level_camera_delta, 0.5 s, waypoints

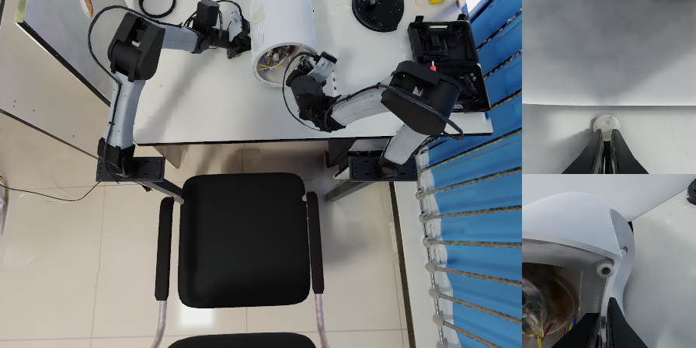R 126 754 512, -3 19 98, 87 49 -7, 7. L -29 867 652, 91 40 10, 10 1 -99, 8. Camera 879, 0 98 22, 100 0 0

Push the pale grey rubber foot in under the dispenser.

R500500500500500500493 L498501498499501500499
